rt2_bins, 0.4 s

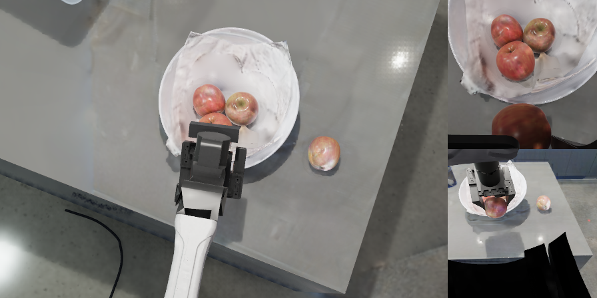R 362 66 167, 47 10 -88, 23 -97 1, 71. Camera 169 -31 1301, 23 8 -97, 35 -94 0

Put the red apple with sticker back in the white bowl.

0 169 120 176 129 85 126 68
